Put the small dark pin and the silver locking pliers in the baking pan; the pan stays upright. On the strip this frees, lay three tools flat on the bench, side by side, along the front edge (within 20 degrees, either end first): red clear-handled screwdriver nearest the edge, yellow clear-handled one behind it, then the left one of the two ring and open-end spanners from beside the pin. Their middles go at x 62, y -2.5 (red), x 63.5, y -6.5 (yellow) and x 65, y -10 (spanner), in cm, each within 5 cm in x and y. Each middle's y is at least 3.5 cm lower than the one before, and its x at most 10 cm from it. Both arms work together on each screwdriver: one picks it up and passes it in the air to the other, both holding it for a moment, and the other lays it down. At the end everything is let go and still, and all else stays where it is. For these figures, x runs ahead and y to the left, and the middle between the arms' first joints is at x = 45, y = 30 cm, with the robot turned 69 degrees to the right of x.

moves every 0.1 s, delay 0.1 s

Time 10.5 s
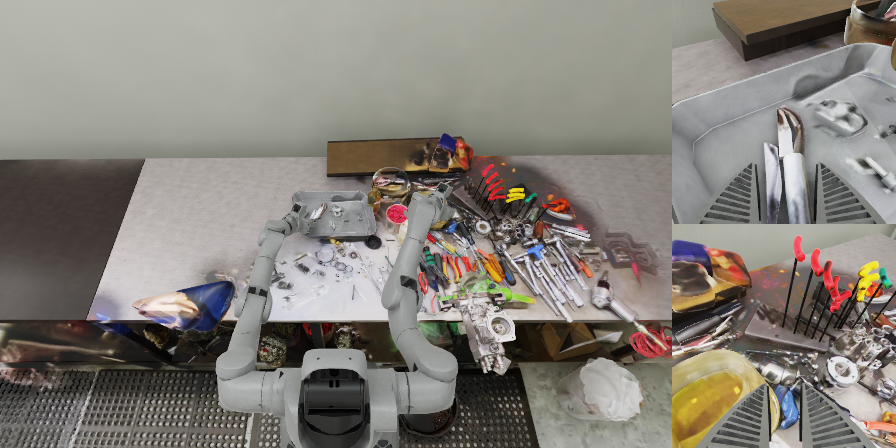C558 R610808463557572541573480434029e533756352 L468850483540568561586495450057e421766349

R505496505499502502500
R505497504499503502500
R505498504499503502500 L498502499
R504497505499502501500 L499502499
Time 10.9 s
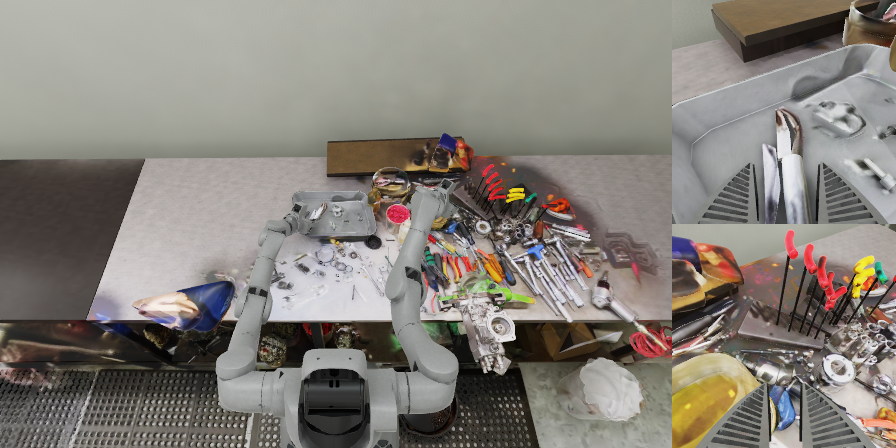C558 R611808464556574537571480433029e535750355 L468850483540568562586495450058e421766349

R505497504499502501500
R503497503
R502497502
hold
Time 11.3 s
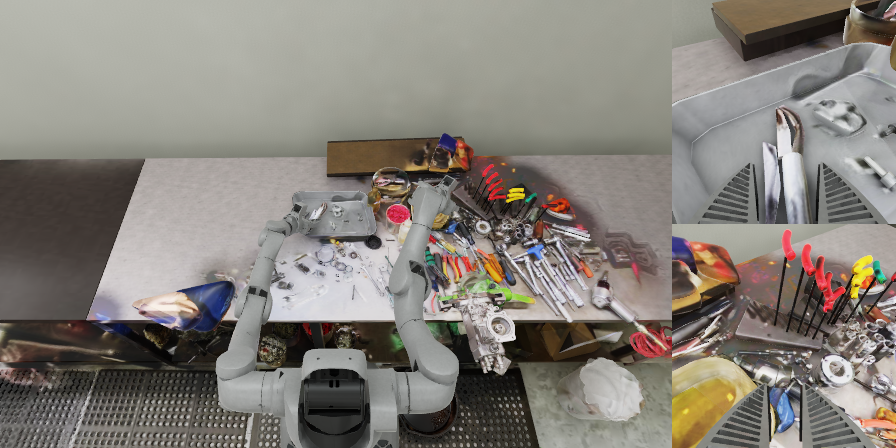C558 R613808465556575535570479432029e537745358 L468851483540568562586495450058e421766348

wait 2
R499502499501503503500 L500486495
R499503498502505504500 L500471490
R496502499502505504500 L500467486500501501500
R496501500501503503500 L499482490
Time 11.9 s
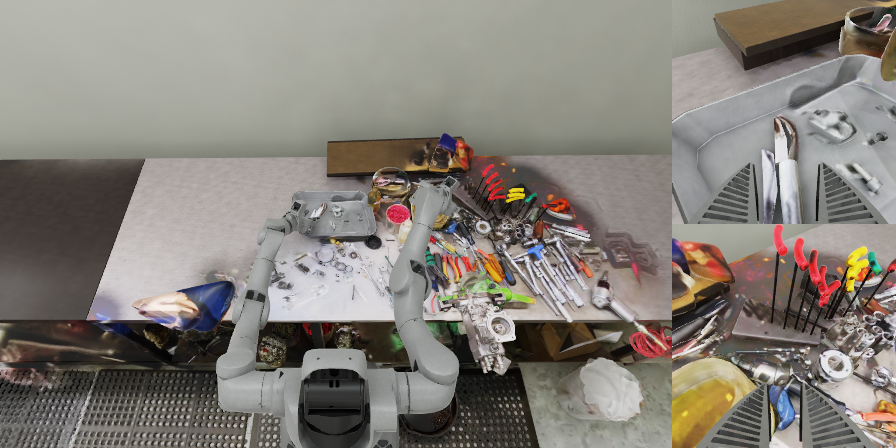C558 R613809464555576533567483428029e538744358 L468843480540568562586495450058e418770346

R495502500501505504500 L504485490500503504500
R495505498502508506500 L510482486500506508500
R494504499503508506500 L516483486501509512463
R494504498503508506500 L517490488501510515463
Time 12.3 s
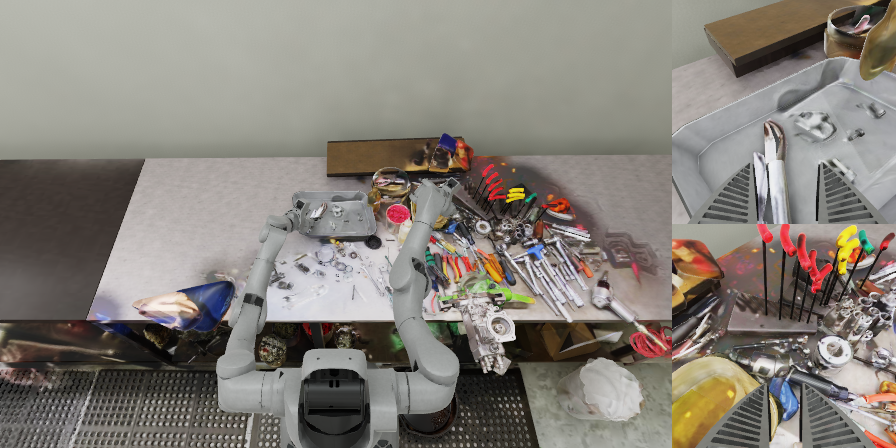C558 R613811462553579530561489422029e538741359 L471836475537572559583503444049e417771344

R494505497503509506500e497487502 L518490490502511516482
R494505498503509506500e498485503 L518488491502511516500
R492501501503508506500 L517488490502511515500
R495502498503508506500 L517487491502511515500
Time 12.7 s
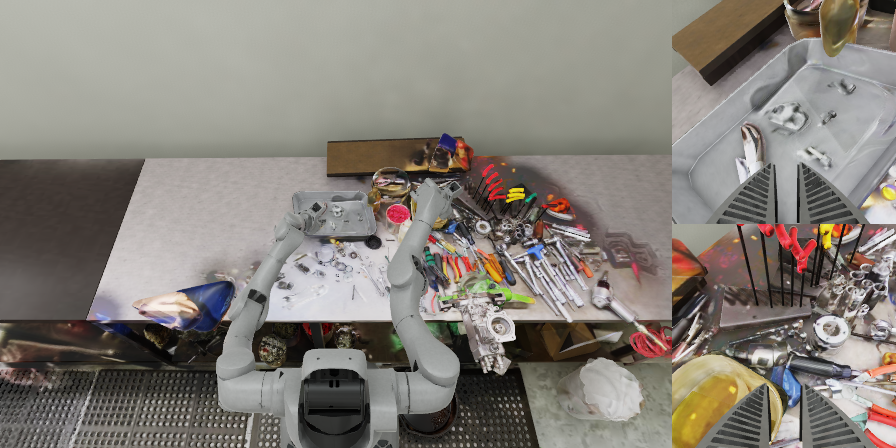C558 R611815460549583526551497414029e538737360 L478834469528579555570522432020e418766348

R495504498503508507500 L517488491501511515500
R495505497503509507500 L518487492501511515500
R496504498503509506500 L517486492502511516500
R496504497502509506500e502487502 L519486492502511516500
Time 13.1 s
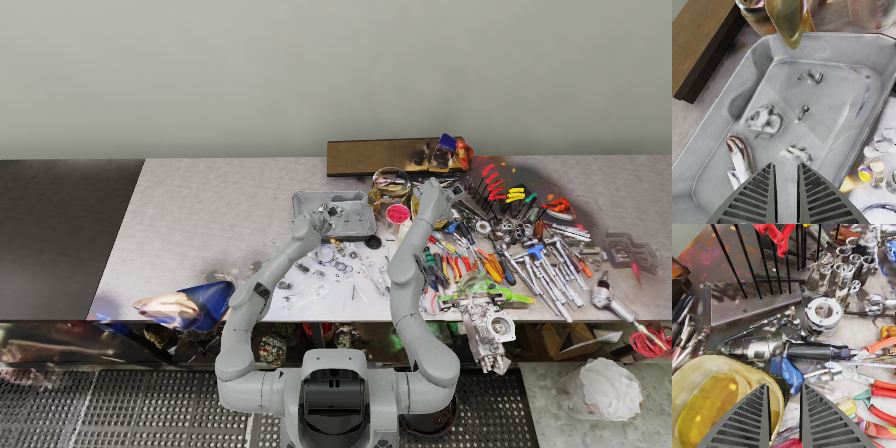C558 R610817458544587523539505408029e539734360 L485832464518584552551537422020e422758354

R495505497502509506500e503485502 L520487491502511514500
R495500501504508506500 L519488491502512513500e515483509
R495501500503508506500 L517491488501513512500
R496504498503509506500 L517494485500515511500
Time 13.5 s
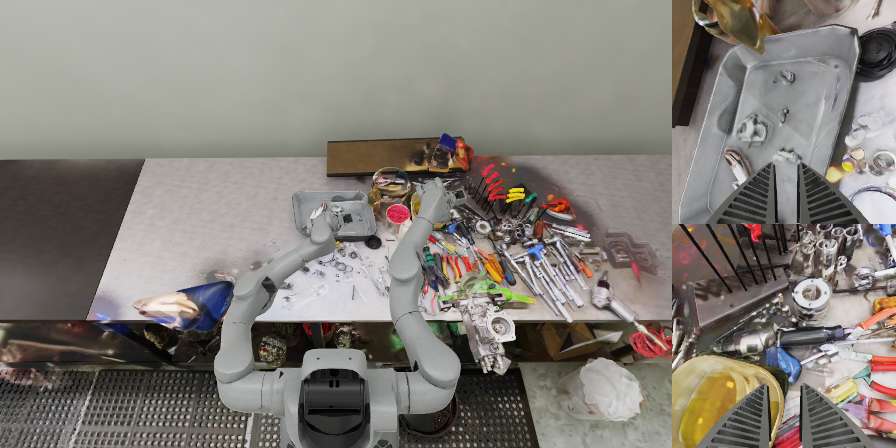C558 R608820456539590521526511404029e540731361 L492830459509586551528547416020e428751358

R497504497503509506500 L513496484499516509500
R497505496502509507500e504488502 L510497484499517508500
R496505497503509507500e505486502 L507501482498518507500
R497499501504509505500 L506503480497519506500
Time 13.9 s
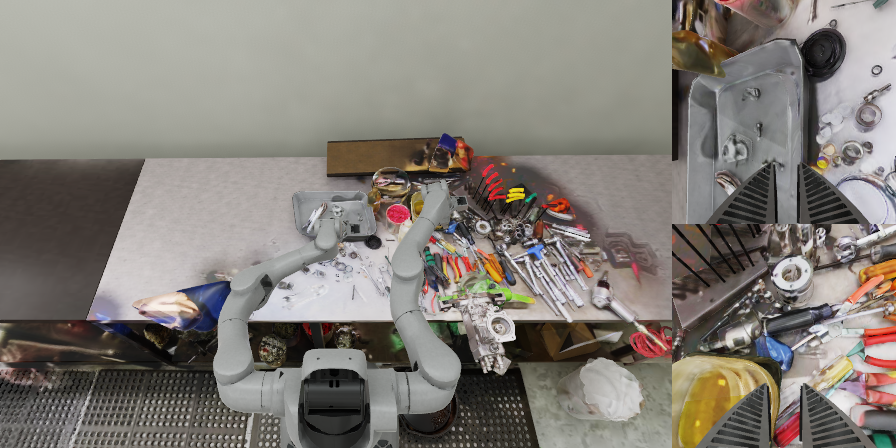C558 R606824454532593519511516402029e542729361 L498830451509588547502547412020e426746359

R497501499503509505500 L504505479497519506500
R496504497502509506500 L504506478497518506500
R497505496502509507500 L505506477496518506500
R498505497503509507500e506488501 L506505477496519506500e490480503
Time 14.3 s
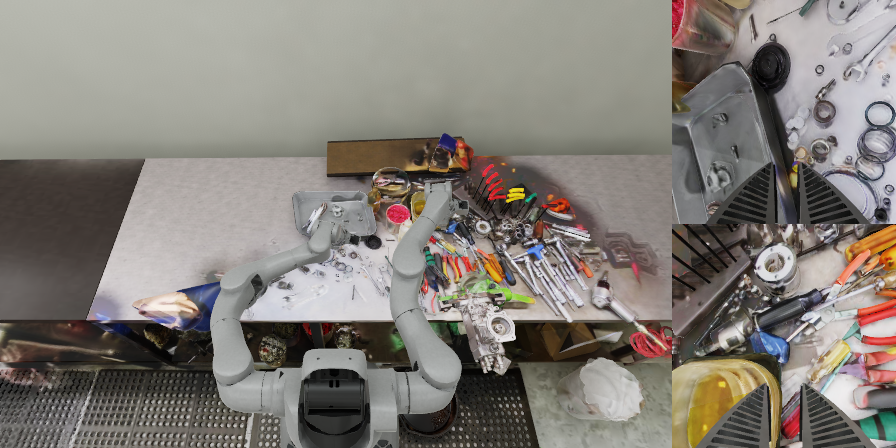C558 R604826453526595519497520402029e543726362 L500833442513591540475542413020e421743359

R499505496503509506500e506486501 L505505478497519505500e492477503
R499497500504509505500 L505500483498519505500
R498500499503509505500 L505502481497519506500
R497504498503509506500 L505505478497519506500
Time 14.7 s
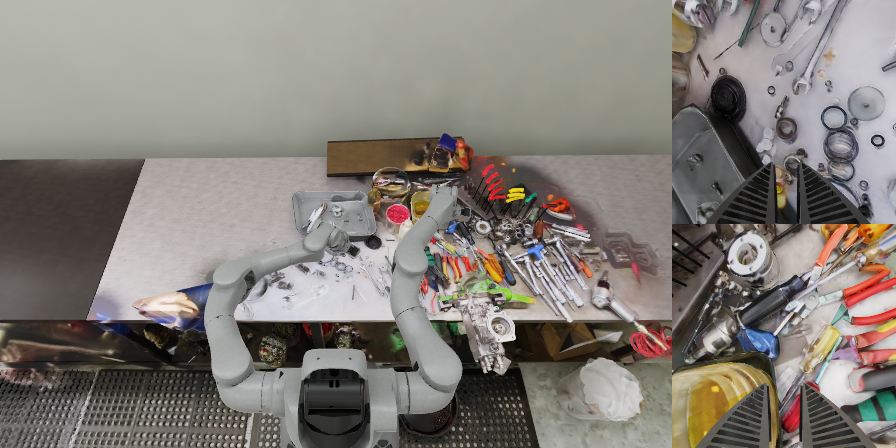C558 R603829450520596519482523404029e545722362 L503836432515594532449535422020e418736360

R497505497502509507500e508490501 L504506477497518506500
R498505496502509507500e510487501 L504506477496518506500e506480504
R501499499503509505500 L506505478496519506500e510478505
R502501497503510505500 L508499483498519505500
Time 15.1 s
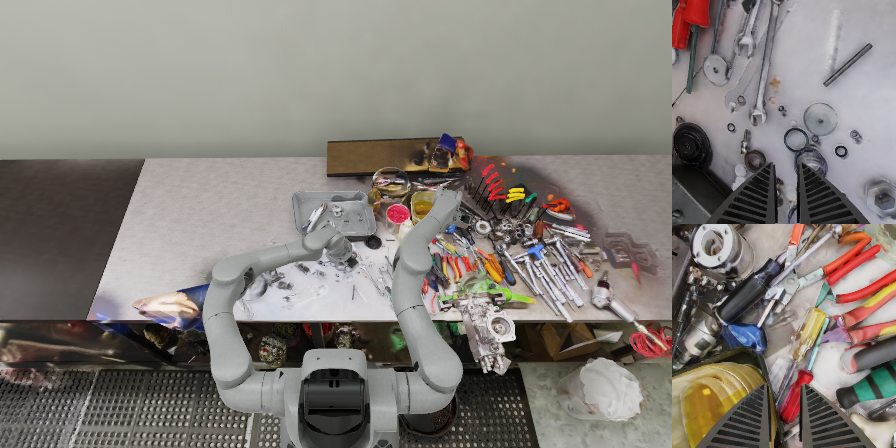C558 R601832449513597520468523408029e547720362 L504840422514597522427525436020e419732361

R499505497503510506500 L507503479497519505500
R497505497503509506500e510488500 L505506476496519506500
R498505497503509506500e512486500 L506506477496519506500e520483504
R503497501504509506500 L507506477497519506500e523481504
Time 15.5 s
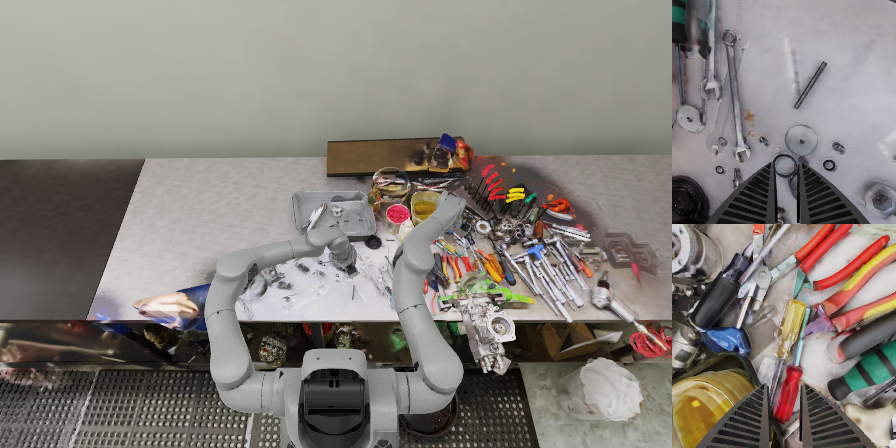C558 R599836446506597522454523414029e549718362 L506843412511598514411516457020e424728362

R502501498503509506500 L508500482498519505500
R499505496502510506500 L508502478497519506500
R500505496502509505500e512490499 L506505478497518506500
R500504497502507505500e515488498 L506505482497515505500e525488501
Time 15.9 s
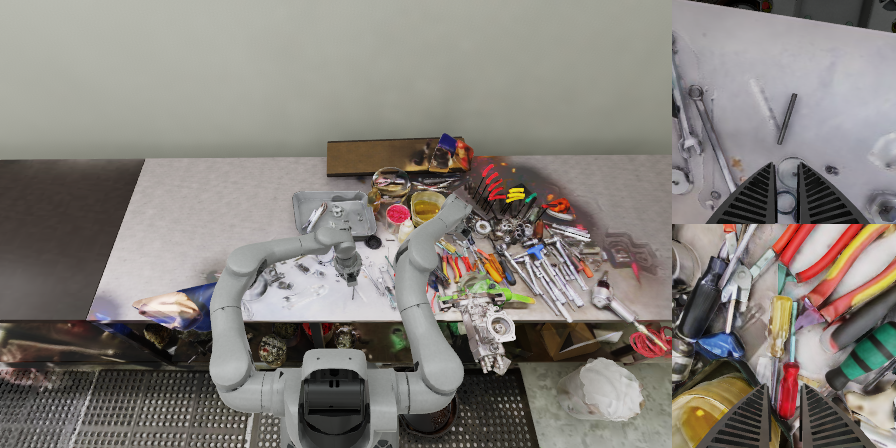C558 R597839445500597525440520423029e552715362 L509846402505600507401506484020e433723363

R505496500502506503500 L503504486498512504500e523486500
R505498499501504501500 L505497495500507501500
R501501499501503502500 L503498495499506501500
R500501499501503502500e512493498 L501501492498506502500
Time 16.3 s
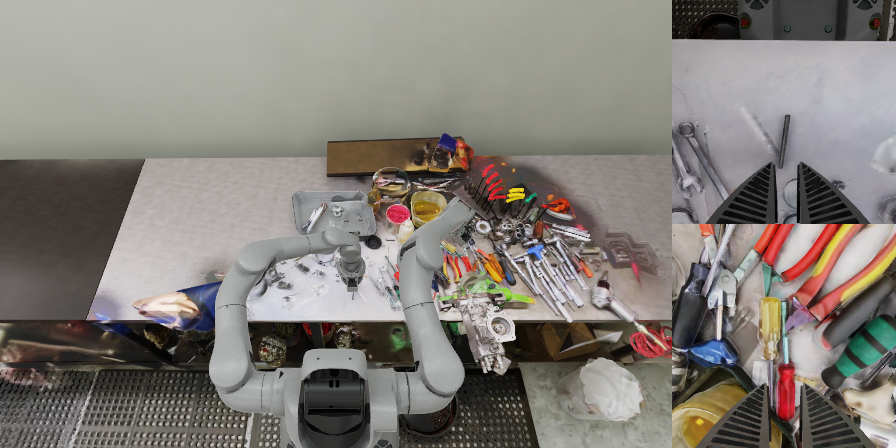C558 R597839444498596527435520427029e555713361 L510847398502600505400503495020e440720363

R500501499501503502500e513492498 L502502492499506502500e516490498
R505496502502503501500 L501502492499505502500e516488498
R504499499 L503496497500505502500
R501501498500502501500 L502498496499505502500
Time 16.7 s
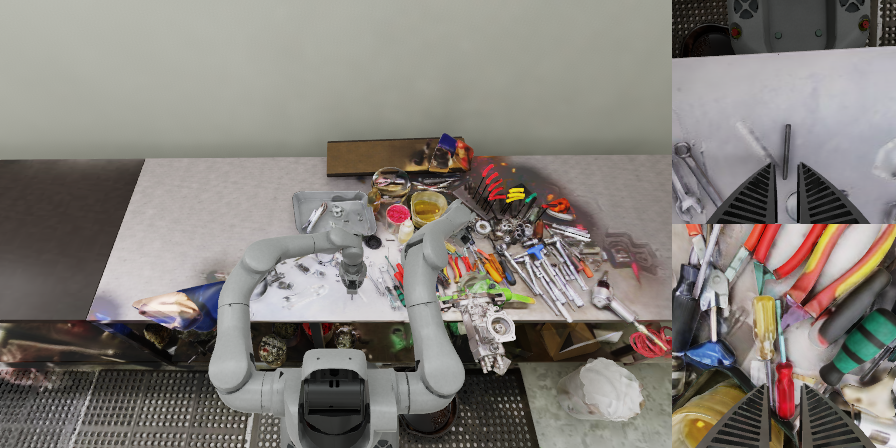C558 R597839444497596529432519430029e559711361 L510848395500600503400500502020e444718363

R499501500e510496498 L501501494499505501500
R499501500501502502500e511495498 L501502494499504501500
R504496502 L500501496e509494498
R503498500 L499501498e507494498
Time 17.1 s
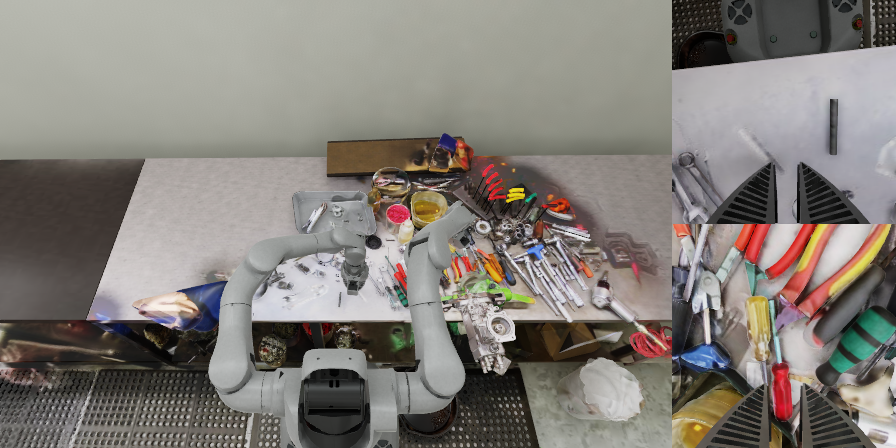C558 R597840444495595529429518431029e561710360 L511849393499600502400499507020e447718362

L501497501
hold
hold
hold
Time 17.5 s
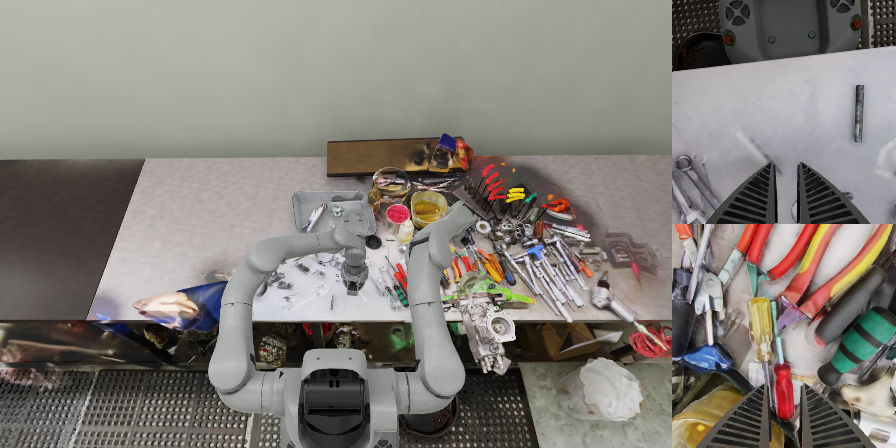C558 R597840444495595530429518432029e561709360 L511849394499600502400498507020e447716362

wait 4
L486500493
L473501486
L466500488
L476499493
L478500494
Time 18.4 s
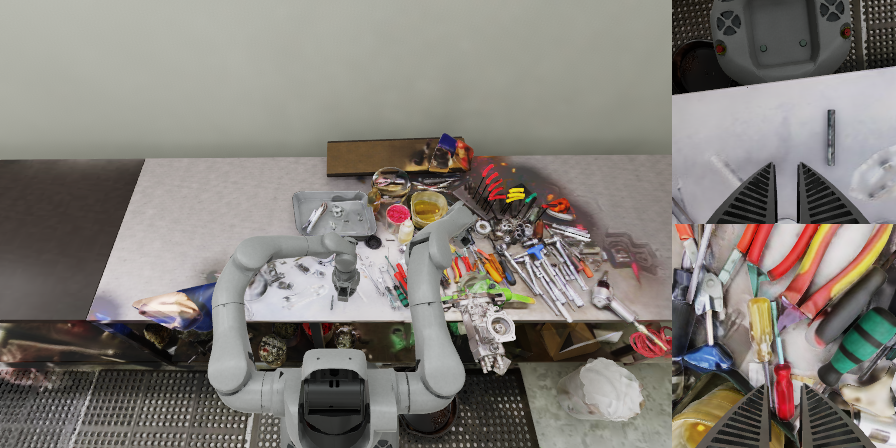C558 R597840444495595530429518432029e561709360 L501849387498600501400498508020e437713363

L476502492
L477501492
L482500495
L488500498
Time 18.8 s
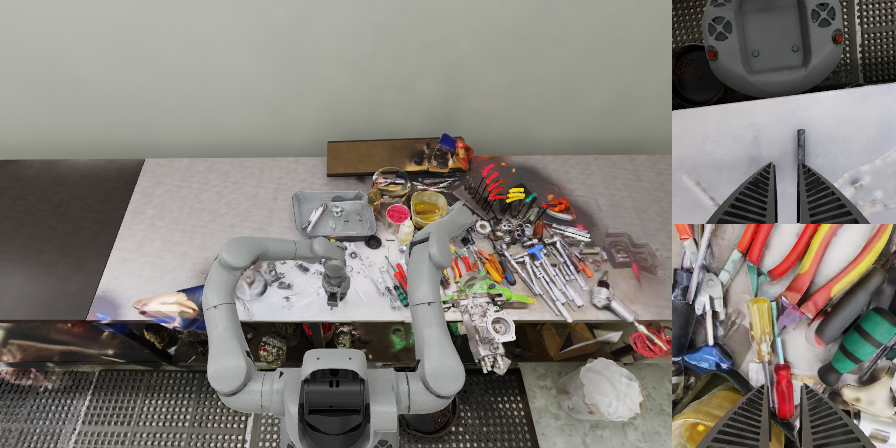C558 R597840444495595530429518432029e561709360 L492849383498600501400498508020e430711362

L493505500
L496509501e501501500
L497510500e502503501
L498507502
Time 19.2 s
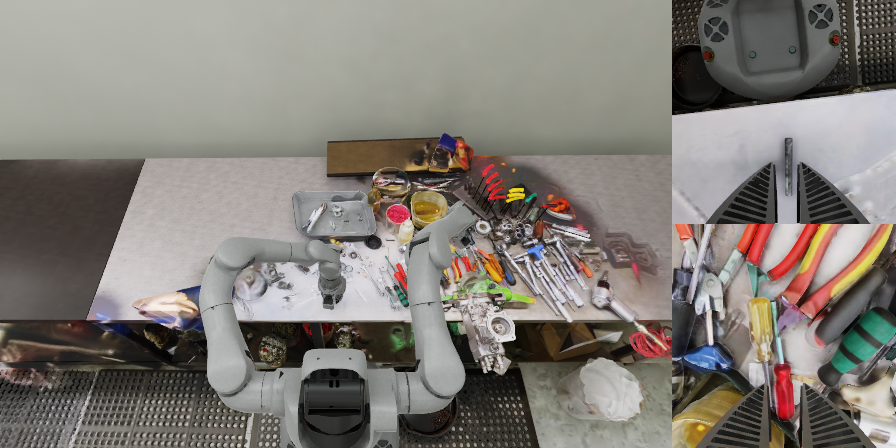C558 R597840444495595530429518432029e561709360 L490851382498600501400498508020e428711362

L498507502
L499505502
L499505502
L500506502
